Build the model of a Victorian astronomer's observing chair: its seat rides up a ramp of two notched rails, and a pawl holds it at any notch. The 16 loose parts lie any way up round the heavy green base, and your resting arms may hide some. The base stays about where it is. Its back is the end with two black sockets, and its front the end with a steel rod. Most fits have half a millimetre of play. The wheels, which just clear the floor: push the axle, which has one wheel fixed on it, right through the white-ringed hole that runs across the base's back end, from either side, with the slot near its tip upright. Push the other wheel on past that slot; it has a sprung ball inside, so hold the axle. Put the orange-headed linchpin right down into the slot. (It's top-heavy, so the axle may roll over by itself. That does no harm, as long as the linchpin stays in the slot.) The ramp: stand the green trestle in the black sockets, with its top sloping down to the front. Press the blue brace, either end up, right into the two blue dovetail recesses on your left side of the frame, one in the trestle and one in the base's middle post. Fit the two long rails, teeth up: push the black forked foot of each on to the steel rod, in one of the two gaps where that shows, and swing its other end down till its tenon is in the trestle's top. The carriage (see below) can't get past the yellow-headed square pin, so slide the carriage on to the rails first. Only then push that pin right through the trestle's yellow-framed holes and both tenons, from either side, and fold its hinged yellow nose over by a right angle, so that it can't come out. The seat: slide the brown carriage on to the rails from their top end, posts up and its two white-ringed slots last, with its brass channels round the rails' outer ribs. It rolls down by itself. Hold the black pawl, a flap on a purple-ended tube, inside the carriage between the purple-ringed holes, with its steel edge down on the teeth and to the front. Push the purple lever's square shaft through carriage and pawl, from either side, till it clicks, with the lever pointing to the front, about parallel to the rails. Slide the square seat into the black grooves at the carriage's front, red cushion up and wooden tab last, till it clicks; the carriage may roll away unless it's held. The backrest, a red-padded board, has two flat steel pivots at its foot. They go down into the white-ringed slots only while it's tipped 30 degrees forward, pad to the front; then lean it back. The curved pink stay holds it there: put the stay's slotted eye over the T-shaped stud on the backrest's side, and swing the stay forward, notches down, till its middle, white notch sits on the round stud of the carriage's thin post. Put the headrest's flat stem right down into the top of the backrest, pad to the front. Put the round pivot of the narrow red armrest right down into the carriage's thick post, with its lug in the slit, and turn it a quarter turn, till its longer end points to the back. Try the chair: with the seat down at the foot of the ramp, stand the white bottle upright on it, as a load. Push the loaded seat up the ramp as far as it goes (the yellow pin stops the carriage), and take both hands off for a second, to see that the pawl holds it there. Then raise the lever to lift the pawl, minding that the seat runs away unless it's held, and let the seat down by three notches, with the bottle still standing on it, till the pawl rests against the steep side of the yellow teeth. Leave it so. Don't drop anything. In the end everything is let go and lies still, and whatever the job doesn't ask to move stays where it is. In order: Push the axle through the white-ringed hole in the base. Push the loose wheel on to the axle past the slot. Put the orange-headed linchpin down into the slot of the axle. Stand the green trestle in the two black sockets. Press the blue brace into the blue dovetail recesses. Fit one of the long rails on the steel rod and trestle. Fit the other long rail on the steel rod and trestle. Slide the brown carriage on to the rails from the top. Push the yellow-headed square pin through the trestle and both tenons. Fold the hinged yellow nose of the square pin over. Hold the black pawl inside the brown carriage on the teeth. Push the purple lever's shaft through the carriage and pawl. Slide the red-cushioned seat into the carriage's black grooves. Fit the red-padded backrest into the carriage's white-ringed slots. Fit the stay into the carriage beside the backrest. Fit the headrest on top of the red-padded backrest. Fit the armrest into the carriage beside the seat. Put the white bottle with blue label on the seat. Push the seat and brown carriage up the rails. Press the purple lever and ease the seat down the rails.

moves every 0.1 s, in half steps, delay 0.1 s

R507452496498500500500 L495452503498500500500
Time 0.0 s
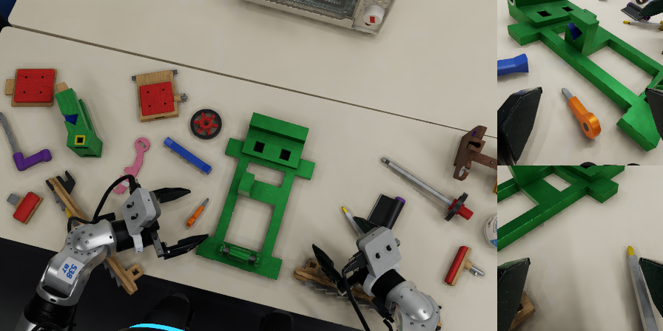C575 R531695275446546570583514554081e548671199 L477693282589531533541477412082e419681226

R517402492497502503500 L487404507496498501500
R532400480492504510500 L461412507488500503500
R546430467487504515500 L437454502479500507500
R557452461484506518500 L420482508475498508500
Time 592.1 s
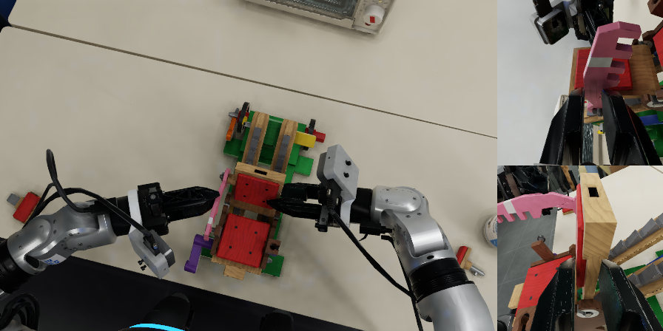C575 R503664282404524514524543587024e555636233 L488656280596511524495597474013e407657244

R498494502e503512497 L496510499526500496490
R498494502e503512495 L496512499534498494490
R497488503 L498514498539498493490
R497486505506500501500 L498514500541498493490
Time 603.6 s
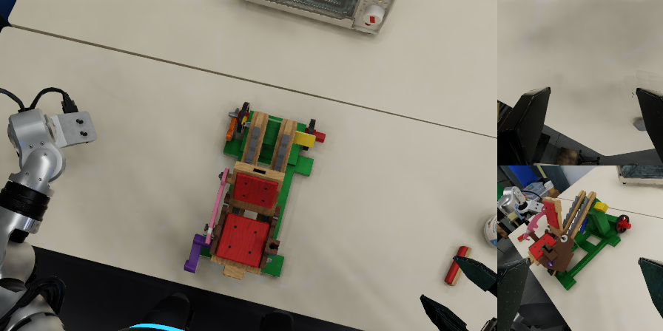C575 R555646256431523569570545555081e553621195 L407694307467594507540521411068e417654259

R507512494494504499500 L486490454482454494500
R507512494494504499500 L487486454484454493500
R507510494494504499500e502512491 L492488455484452491500
R507510494494504499500e502514491 L491490453486452491500
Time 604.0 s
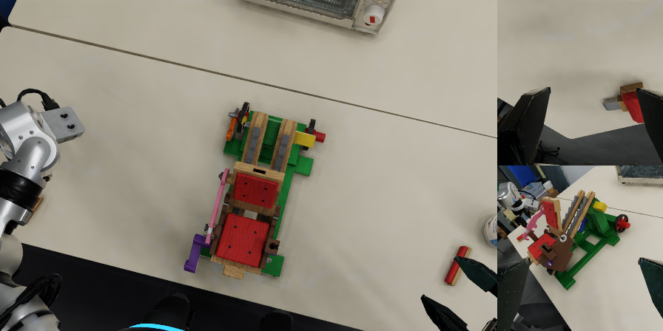C575 R554646256431522569570543556081e553621195 L406692300472596492562511422068e417647261

R508518492490504502500 L493494467490466494500
R512526489486506501500 L494492473493470495500
R509516494492504500500 L500488480495472495500
R507512494492504500500 L498484482497470495500
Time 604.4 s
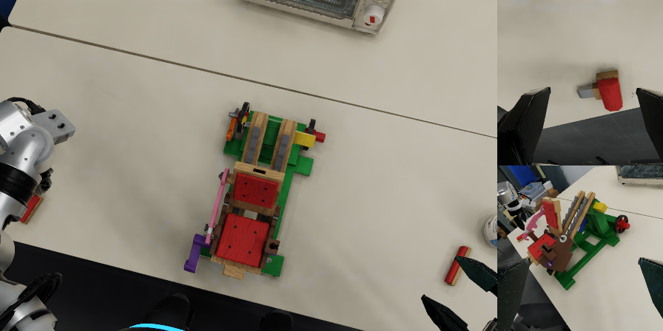C575 R555646255431523569571544555081e554622194 L407690295479596482575504434068e417642262

R507512494494504501500 L495490485497476497500
R507512494494504501500 L495490487497478497500
R507510494494504499500e501512494 L498488490499478496500
R507510494494504501500e501512494 L500486490499474496500
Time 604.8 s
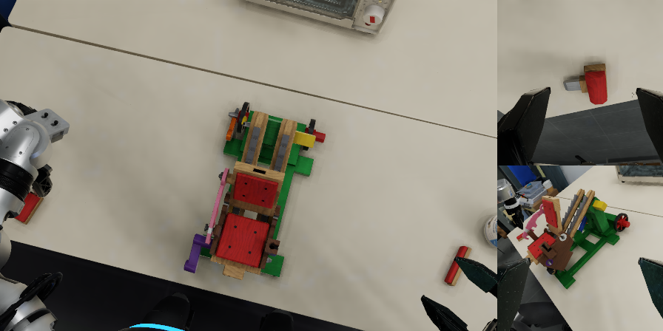C575 R554646256431523569570544556081e554623194 L408689293484596478582500443068e418640262

R509516494492504500500 L499486488499474496500
R510524492488506501500 L498488492500480498500
R507516494492504500500 L495492495500488500500
R505514495492504502500 L492494500502494502500
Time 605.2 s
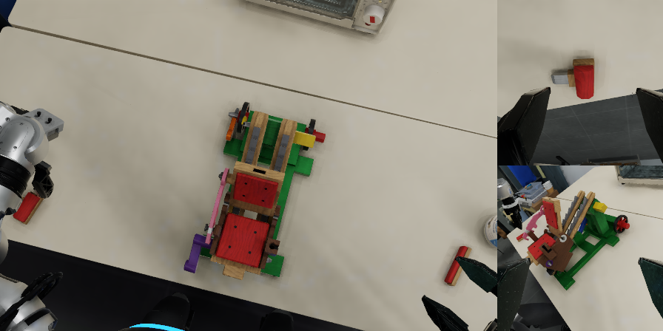C575 R555646255432523569571544555081e554624194 L409688291489596475588498452068e419638263

R505512495492504502500 L495494503
R505512495494502501500 L495494503
R505512497494502501500 L495494505
R505512497494502499500 L495494505
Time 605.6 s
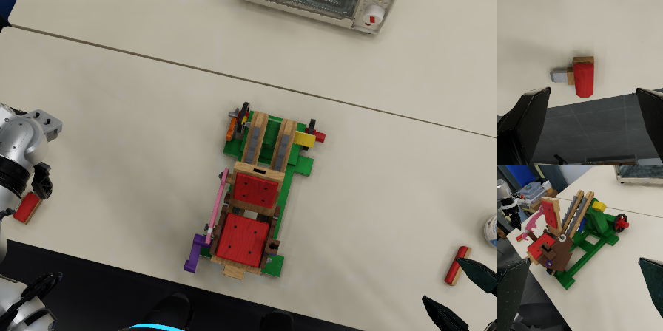C575 R555646255432524569571544555081e554624193 L409688290489596475588498452068e418638263

R505512497494502499500 L495494505
R505510495494502501500 L495494505
R505510495494504501500 L495494505
R505510497494504501500 L495494505
R505510497494502501500 L495494505
R503510497 L497494503
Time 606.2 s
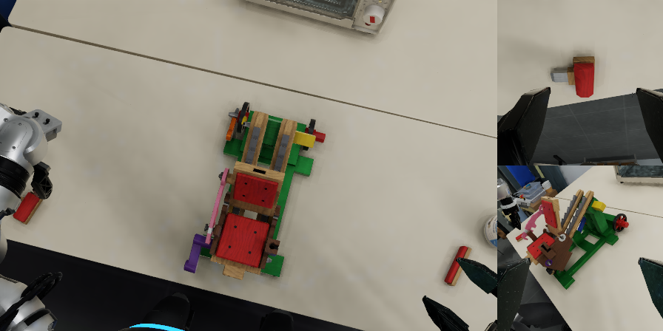C575 R555646255432524569571545554081e554624193 L408688291489596476588498453068e418637263

R503510497 L497496503
R505510495494504499500 L498498500
R505510495494504499500 L498498500
R503510497494502501500 Le504490501
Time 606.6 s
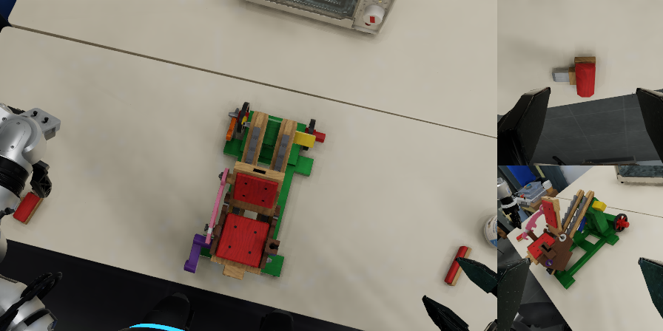C575 R555646255432524569571544554081e554624194 L408688291489596476588498453068e419637263

R503512497
R505512497
R505510495 L495502495
R505510495
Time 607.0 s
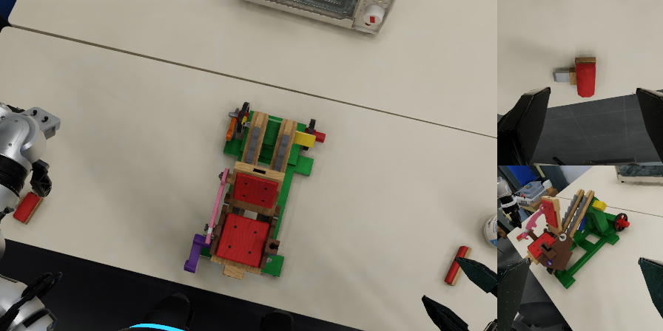C575 R555647255432524569571545555081e554624194 L408687291489597476588499453068e419636263

R505510495
R505510497
R505510497
R505510497
R505510495
R505510495
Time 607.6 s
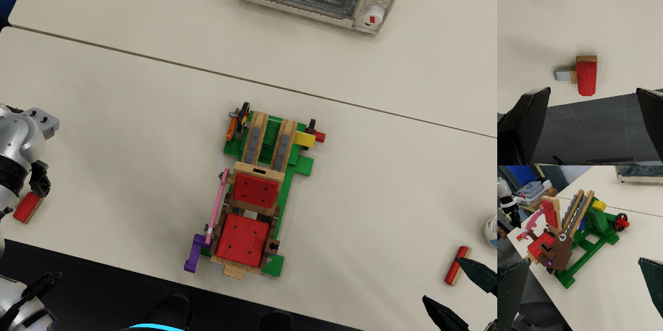C575 R555647255432524569571545554081e554624194 L408687291489596476588499453068e419636263

R503508497
R503506497
R503506497
R503506497 L495524495500498500479
R503506497 L490542492502498500479
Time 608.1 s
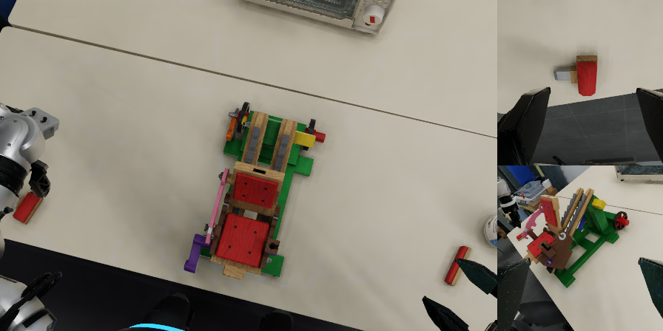C575 R555647255432524569571545554081e554624194 L407688291488596476588500453058e418637262

R503506497 L490548490503498497489
R502504500 L495536495
L500530498
L502526498
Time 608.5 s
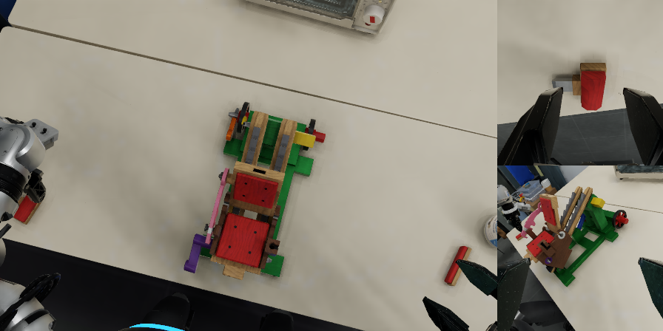C575 R555648255432525569571546553081e554624194 L405696289489597477589499454048e417640261

L502522498
L502518498
L502516498
L502516498
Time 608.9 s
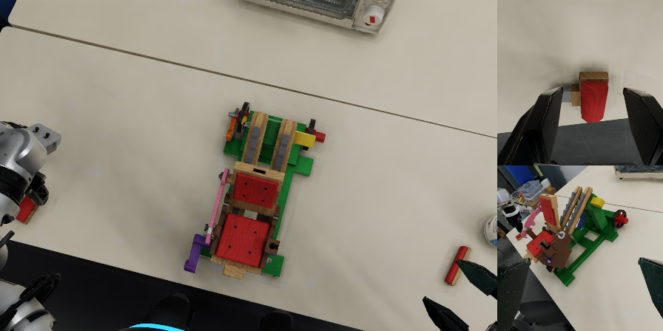C575 R556648255432525569571546553081e554624194 L405699288489597478589499454048e416642261

L502518498
L501516496
L502512498
L502506500
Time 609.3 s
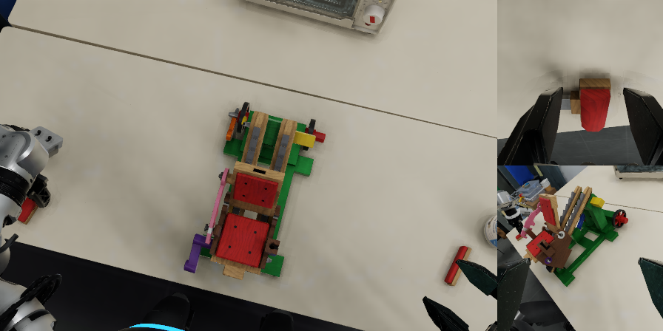C575 R556648255432525569571546553081e554624194 L405701288489597478589499454048e416643261

hold
hold
L502502498
L502502498
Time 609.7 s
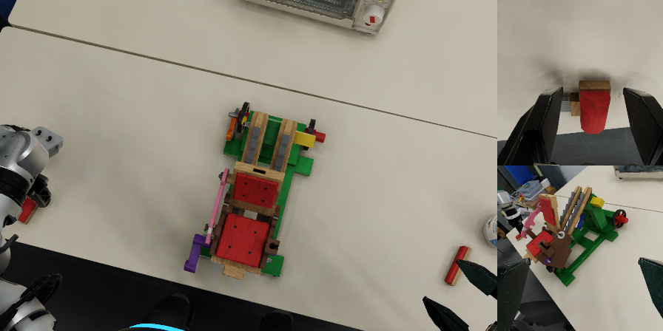C575 R556648255432525569571546553081e554624194 L405701288490597478589499454048e416643261

L502502498
hold
hold
L502502498
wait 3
L500502498
L498502498500498502500
hold
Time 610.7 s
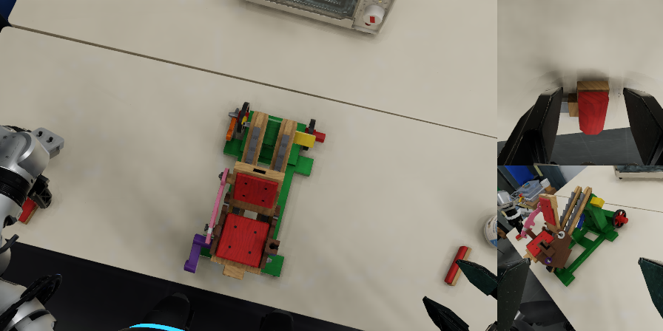C575 R556648255432525569571546553081e554624194 L405702288489597478589499454048e416644261

hold
hold
hold
L500500500500500500460
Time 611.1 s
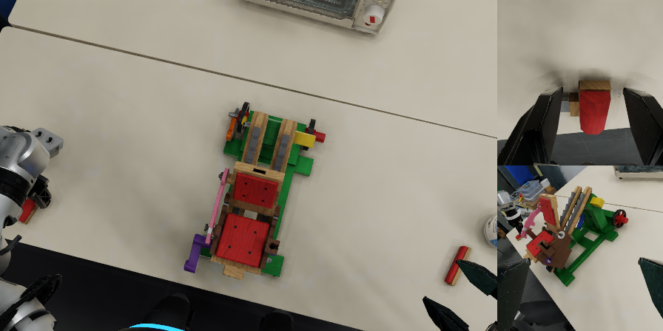C575 R556648255432525569571546553081e554624194 L405702288489597478589500454048e416644261

L500500500500500500460
L500490500500500500467
L500480500500500500477
L500460500500500500477
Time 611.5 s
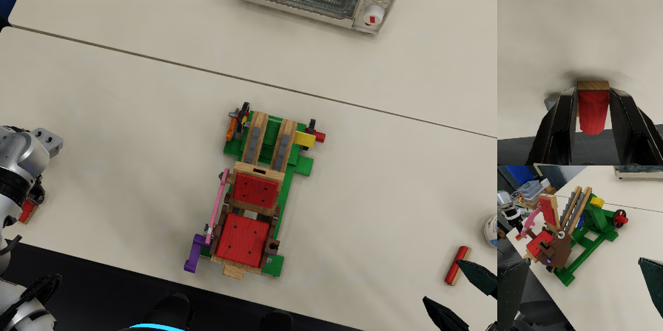C575 R556648255432525569571546553081e554624194 L406701288490597478589499455023e416643261

L496446501500500502477
L494462499
L493486495
L495498497
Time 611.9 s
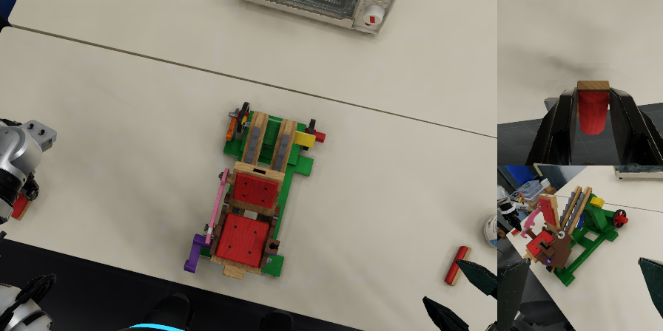C575 R556648255432525569571546553081e554624194 L406694288490597478589499455023e416639260

L496498499
L496498499
L496498501
L496496501
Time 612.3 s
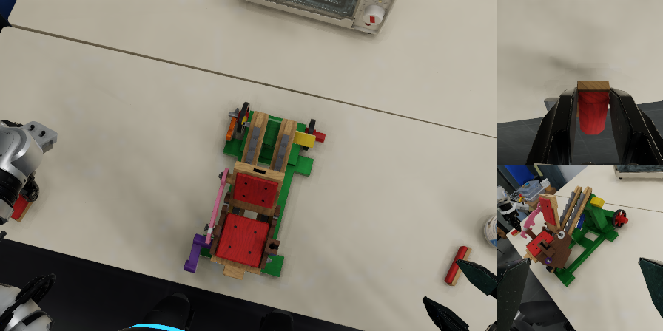C575 R556648255432525569571546553081e554624194 L406694288490597478589499455023e416639260

L496496501
L494498501
L494498501
L494496501
L496496501
L496498501
L497498503
L497498503
L497498503
L496498501
L497498503
L498498502
L497498503
L497498503
L496498501
L496498501
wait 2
L498498500
R500498500 L512496516505506497490
R498496500502500500500 L525496529510510492490
R498494500 L537496539516514488490
R498494500 L542496542517514486490
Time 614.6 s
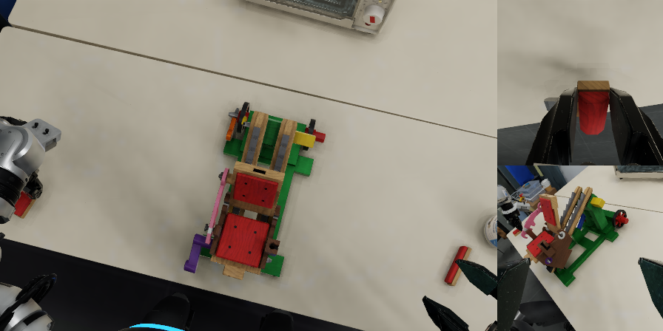C575 R555647255432525569571546553081e554624194 L408694291492598482587498451023e416639261

R500494500502500500479 L556496547519516483490
R500496500502500500479 L565496553520520481490
R500498500502500500489 L560494546518518482490
L562492546518516482490
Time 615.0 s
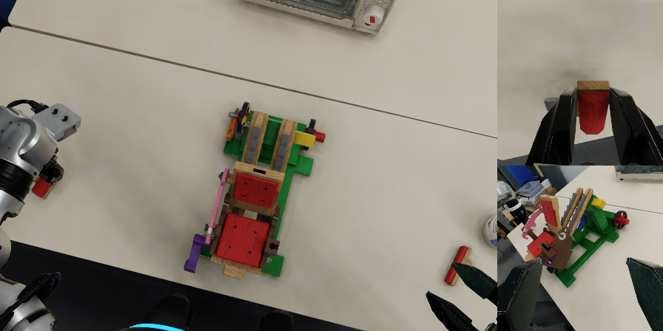C575 R555647255432525569571546553061e554624194 L418693299500600493581496441023e418640263

L566488547520516479490
L563488543520516481490
Re501512496 L565484541520516479490
Re501512496 L571480541522516479490
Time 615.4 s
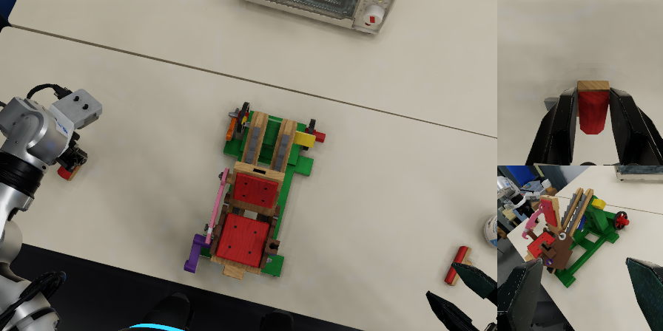C575 R555646255432523569571545555061e554624193 L428692306510599504575495434023e421641264

R503508497 L570480539520516479490
R505512495494502499500 L572474539522514479490
R503506497 L576472538521516477490
R502504498 L571470535521514477490
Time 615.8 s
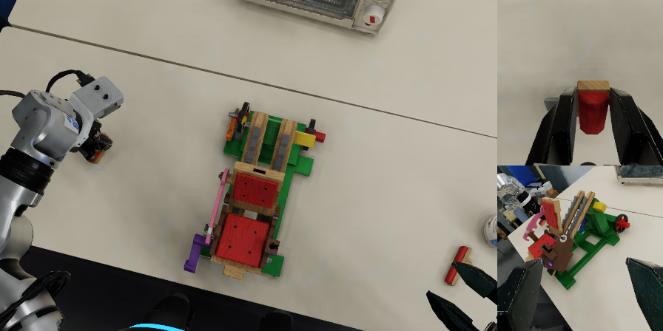C575 R555646255432523569571545554061e554625193 L440689313522596514569495428023e423642266

R502504500 L573466533521514477490
R502504500 L575462532521512475490
R502504500 L575460530521512475490
R502504498 L576456528521512475490
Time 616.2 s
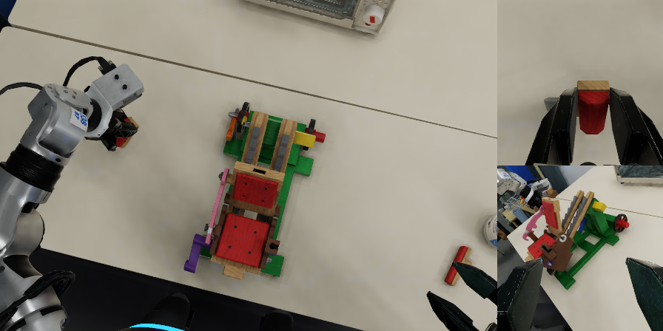C575 R555646255432523570571545554061e554625193 L452685318535591522562495422023e425643267

R502504498 L576450528522510472490
L573450524521510473490
L575444522521510473490
L574440520521510473490
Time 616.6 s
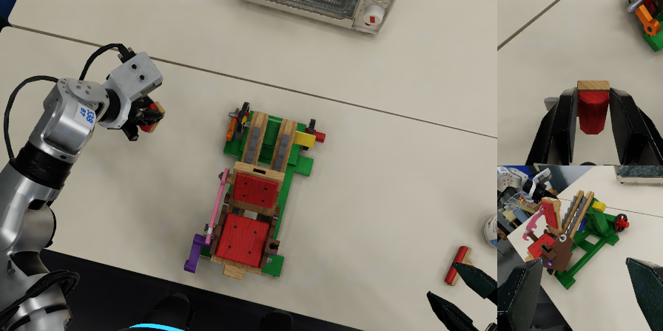C575 R555646255432523570571545554061e554625193 L463679322548582530558495419023e428643269

L572438519521508473490
L571434517520508469490
L573430514519508467490
L570430511520508469490
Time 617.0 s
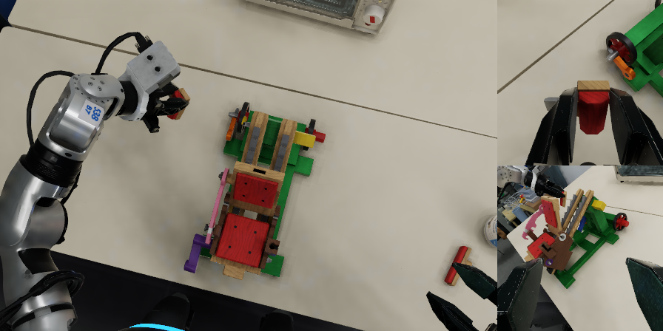C575 R555647255432524569571545554061e554625193 L475671325561571535554494416023e431644270

L571428505517508467490
L574424500517510465490
L570430494513510466490
L571434486509510465490
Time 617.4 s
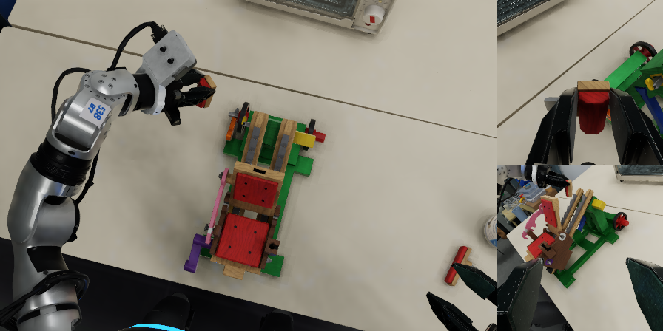C575 R555647255432524569571545554061e554625193 L486662326573557537551491414023e434645271

L575434479506512462490
L565444479505512468490
L563450471501514467490
L567452460496516464490
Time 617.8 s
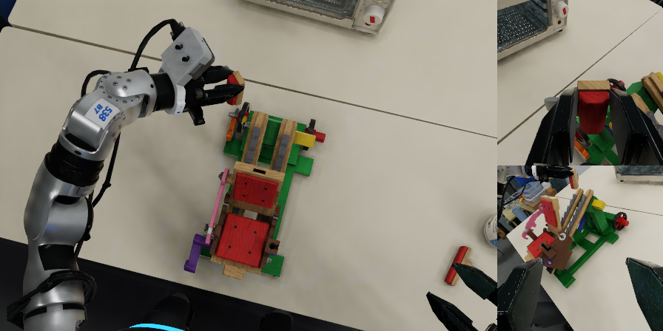C575 R555647255432524569571545554061e554625193 L496656323584543534545483412023e438648272

L556460465495514470490
L552456459493516469490
L557456452490518465490
L561454443484520458490
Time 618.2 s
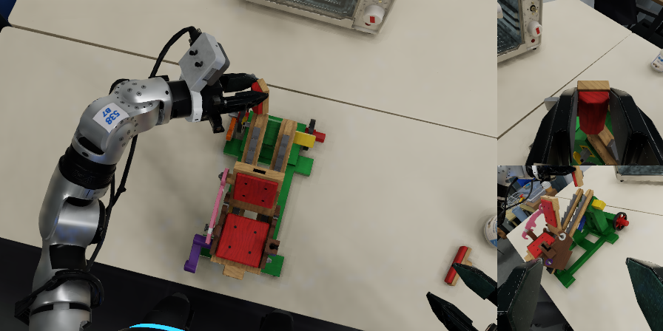C575 R555647255432524569571545554061e554625193 L506652317592529525534469411023e441651272

L555448443484520458490
L545444445482518457490
L539442446482518457490
Re502510500 L529440448482518457490
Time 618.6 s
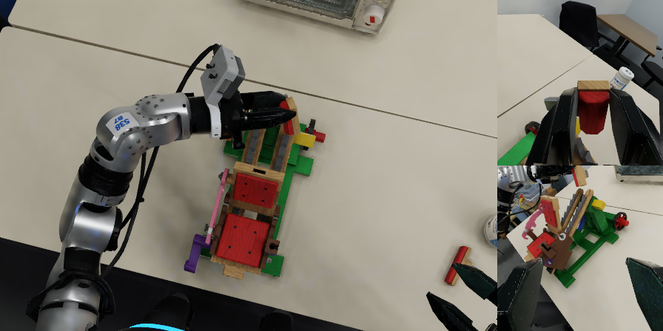C575 R555647255432524569571545554061e554626193 L514647309599510514517451414023e445657271

Re502510500 L524438452483516459490
L517438455480514457490e532530487
R504506499 L511438459480514457490e533530484
L500440465481512459490
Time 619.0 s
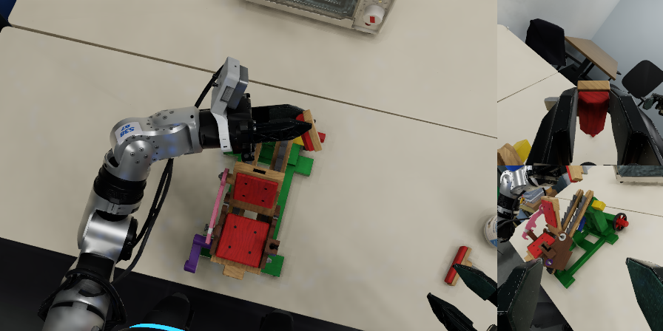C575 R555647255432524570571545554061e554627192 L518640302599488507498437423023e450663268

L493440471481512459490
L489442470481512459490
L484444473480510457490
L485454479487508468490
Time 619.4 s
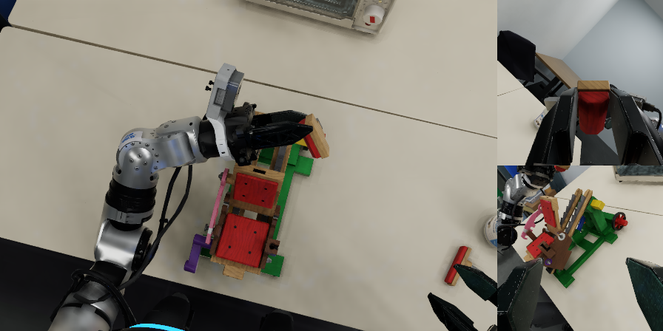C575 R556647255433524570571545553061e554627192 L517634299594468507480428433023e453667265

L488462482493506477490
L495472485499506488490
L498478484502506491490
L501482485505504495490
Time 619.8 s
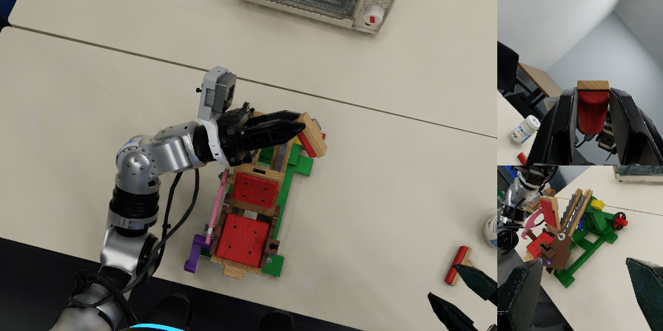C575 R556647255433524570571545553061e554626193 L515631299591460508474427437023e455669264

L503484485505504495490
R479512515498486490500 L503484485505504495490
R458524532496474480500 L503484485505504495490
R439532538497464476500 L505484485505504497490
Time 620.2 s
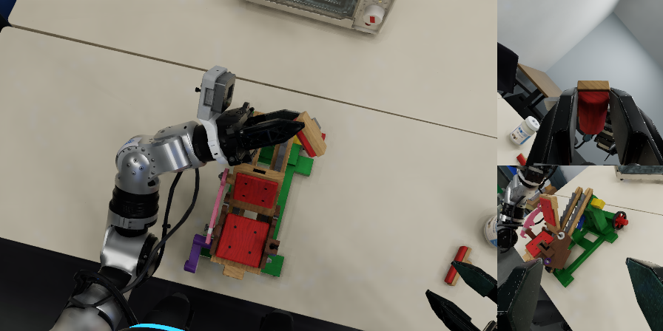C575 R553649257429529565570542557061e555626195 L515631299591460508474427437023e455669264

R434534535499464476500 L505486485505504497490
R458524522501476485500 L503488487503504497490
R455522518503476487500 L503488487503504497490
R445526521505470485500 L503490487503504497490
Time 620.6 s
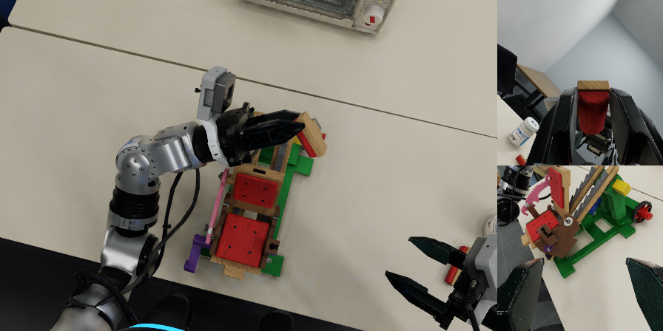C575 R544653263423537552563535569061e557625201 L515630298591459508473427437023e455669264

R452522515504474489500 L504490489
R450520513508474490500 L504490489
R441522513510470490500 L504492489
R447518510508474492500 L504492489
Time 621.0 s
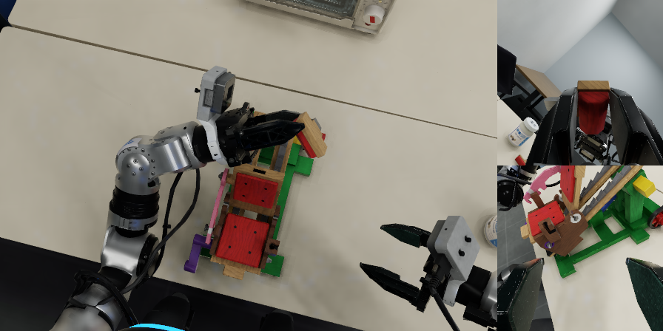C575 R533658266417542537551529581061e558624207 L515630298591459508473428437023e455669264

R444516506511474495500 L504492489
R436518506514472497500 L504492489
R444514505512474497500 L504492489
R440508499515474501500 L504492491
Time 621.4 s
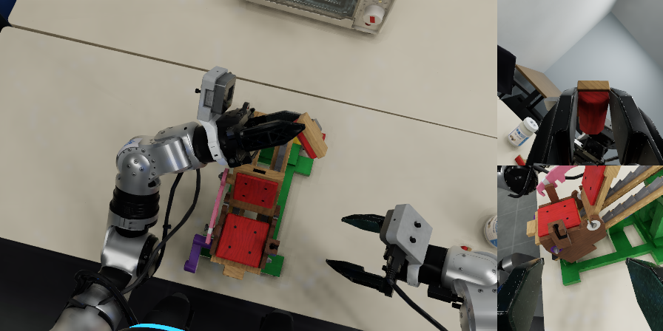C575 R522661267413542525536523590061e558624214 L515630298591459507472428436023e455669264

R434508497517472502500 L503494493
R440506497515476503500 L501496496
R439498493518476506500 L500496498
R432494491523474509500 L502496498
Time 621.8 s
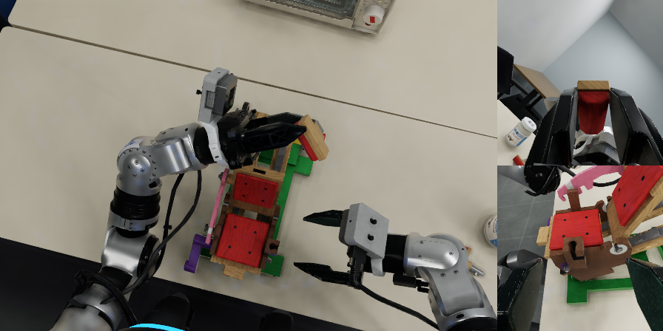C575 R513663267410539516524515596061e558624220 L515629297591458506472428436024e455669264

R440494489518476508500
R439488485521476512500
R434482482524476515500e499518521
R445484484519480512500e500518516
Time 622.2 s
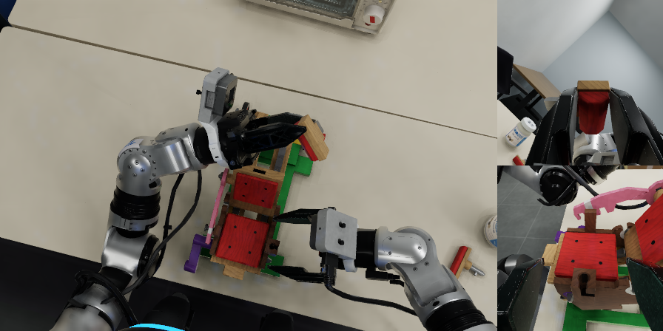C575 R501663265405532505507507600061e557626224 L515629297591458506471428436024e455669264

R445472482522480516500
R436464478527478519500
R450474478520482516500
R455468475521484520500
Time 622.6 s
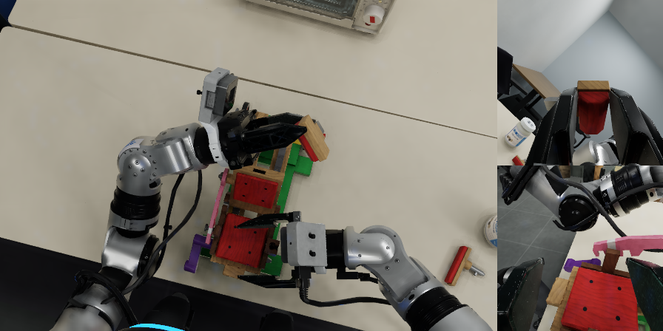C575 R491659262403523497496495600061e557629228 L515629297591458506471429436024e455669264

R450462470524482525500
R444450461527480531500
R451450464525482531500
R467460471519488522500
